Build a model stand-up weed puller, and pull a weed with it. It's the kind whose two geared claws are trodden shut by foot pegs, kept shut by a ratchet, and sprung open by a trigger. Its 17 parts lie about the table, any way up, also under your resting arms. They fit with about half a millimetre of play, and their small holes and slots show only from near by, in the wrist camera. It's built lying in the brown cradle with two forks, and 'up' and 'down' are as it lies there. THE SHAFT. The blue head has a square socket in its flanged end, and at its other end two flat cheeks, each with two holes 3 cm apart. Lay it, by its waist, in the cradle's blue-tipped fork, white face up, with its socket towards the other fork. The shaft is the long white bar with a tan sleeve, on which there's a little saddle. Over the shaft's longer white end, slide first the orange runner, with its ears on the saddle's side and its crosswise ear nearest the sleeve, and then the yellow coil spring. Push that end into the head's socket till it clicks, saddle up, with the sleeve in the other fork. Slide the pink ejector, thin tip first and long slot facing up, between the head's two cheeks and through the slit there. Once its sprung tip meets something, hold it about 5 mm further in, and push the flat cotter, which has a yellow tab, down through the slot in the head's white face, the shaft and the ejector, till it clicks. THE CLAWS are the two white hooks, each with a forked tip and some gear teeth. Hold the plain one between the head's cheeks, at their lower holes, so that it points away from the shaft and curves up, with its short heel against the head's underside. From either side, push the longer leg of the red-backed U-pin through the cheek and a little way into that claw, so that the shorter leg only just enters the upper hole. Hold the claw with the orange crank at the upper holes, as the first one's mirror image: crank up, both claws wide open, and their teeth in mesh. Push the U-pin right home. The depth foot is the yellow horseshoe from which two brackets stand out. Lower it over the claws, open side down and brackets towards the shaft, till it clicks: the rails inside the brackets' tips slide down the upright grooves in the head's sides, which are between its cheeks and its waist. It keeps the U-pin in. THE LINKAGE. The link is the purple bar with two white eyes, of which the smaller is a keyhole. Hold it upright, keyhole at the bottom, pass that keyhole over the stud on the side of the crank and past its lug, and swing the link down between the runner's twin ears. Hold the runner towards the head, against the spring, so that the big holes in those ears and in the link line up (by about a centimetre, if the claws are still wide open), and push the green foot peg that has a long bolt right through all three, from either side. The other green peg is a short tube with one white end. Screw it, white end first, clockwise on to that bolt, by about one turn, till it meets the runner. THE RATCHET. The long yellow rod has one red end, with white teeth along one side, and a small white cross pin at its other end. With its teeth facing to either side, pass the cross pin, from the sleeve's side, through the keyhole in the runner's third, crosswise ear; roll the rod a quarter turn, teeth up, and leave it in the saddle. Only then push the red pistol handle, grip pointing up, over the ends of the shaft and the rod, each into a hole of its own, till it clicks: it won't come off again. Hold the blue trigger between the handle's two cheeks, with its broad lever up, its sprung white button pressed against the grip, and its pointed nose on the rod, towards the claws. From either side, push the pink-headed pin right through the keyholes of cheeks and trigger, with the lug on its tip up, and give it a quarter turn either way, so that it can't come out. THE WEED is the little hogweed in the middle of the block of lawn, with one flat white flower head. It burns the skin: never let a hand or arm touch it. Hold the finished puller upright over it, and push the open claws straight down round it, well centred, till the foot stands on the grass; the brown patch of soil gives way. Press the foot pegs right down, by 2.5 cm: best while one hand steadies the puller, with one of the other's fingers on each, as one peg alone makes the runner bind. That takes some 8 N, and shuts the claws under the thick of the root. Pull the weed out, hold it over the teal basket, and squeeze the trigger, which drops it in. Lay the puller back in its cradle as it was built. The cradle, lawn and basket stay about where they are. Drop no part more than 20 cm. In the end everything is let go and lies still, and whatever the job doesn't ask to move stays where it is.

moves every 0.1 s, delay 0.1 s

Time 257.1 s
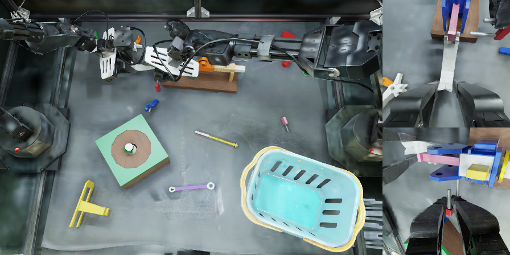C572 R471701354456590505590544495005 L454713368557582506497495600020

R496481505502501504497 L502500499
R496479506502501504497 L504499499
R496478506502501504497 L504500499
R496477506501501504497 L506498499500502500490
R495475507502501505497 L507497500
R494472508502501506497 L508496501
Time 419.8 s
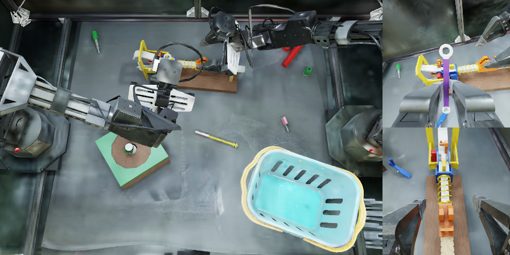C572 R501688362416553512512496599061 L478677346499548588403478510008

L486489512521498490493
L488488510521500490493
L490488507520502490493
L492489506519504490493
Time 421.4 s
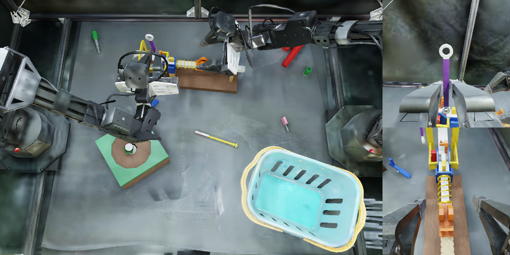C572 R501688362416553512512496599061 L472670357511505599401510510008

L496505503502500503493
L495504503502499503493
L495504503502499503493
L495504503502499503493
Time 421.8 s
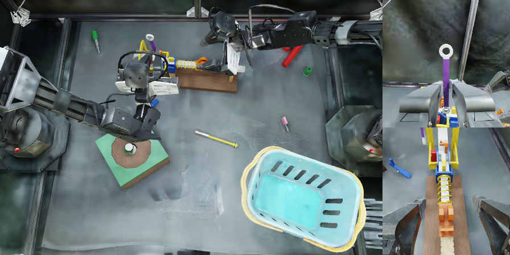C572 R501688362416553512512496599061 L472670357511505599401510511008

L495504503502499503493
L495504503502499503493
L495504503501499503493
L495504503501499503493
L496504502501499503493
L496504501
L496503501
L497503501
L497503501
L497503501
L497503501
L497503501
L497503501
L497503501
L497502501
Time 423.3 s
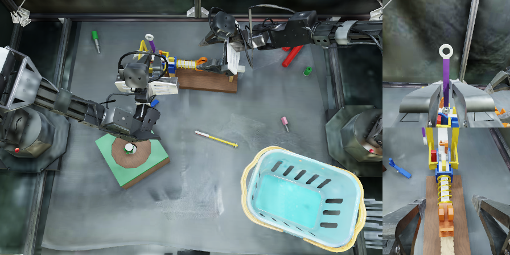C572 R501688362416553512512496599061 L471670358511505599401509510008

L497502501
L497502501
L498502501
L498502501
L498504503502499503493
L499506505504498504493
L499506507505497504493
L500505508504497504493
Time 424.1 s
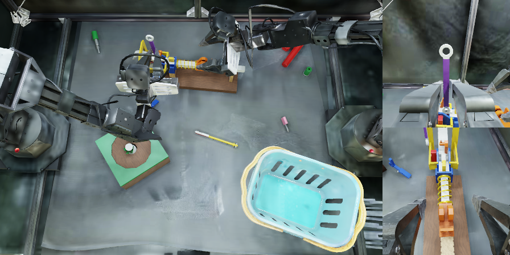C572 R501688362416553512512496599061 L471672358509502600401506509008

L501502508503498502493
L501500508
L502500506
L501500504
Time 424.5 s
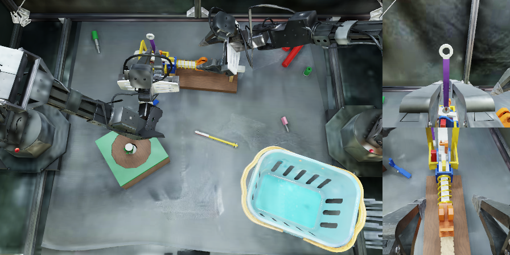C572 R501688362416553512512496599061 L471673361507500600400503507008

L501500501
L502499500
L502499500
L502499500
L502499500
L502499500
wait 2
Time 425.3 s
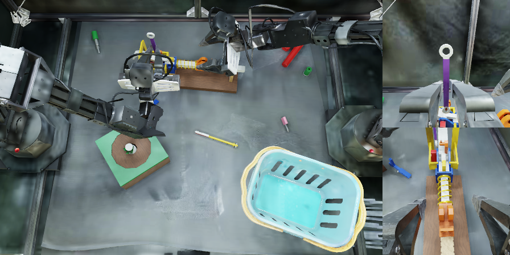C572 R501688362416553512512496599061 L471673361507500600400503507008

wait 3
L501500502
L502501503
L502501502
hold
hold
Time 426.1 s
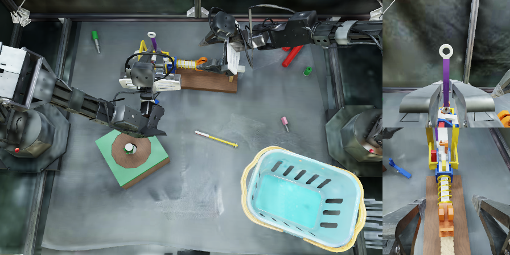C572 R501688362416553512512496599061 L472673362507499600400503507008

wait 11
L500499501
L500499502
L500499503
L500499503
L500499504
L500499504
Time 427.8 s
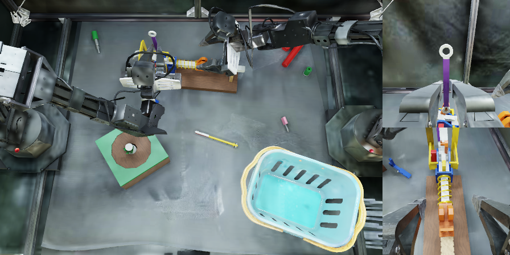C572 R501688362416553512512496599061 L472673363507499600400503507008

L501499503
L501499503
L500499504
L501499504
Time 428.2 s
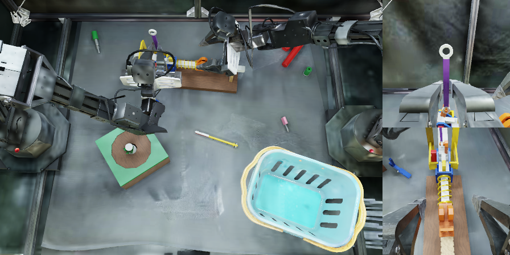C572 R501688362416553512512496599061 L472673364507499600400503507008

L500500503
hold
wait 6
L504500500501500507493
L508501499501500515493
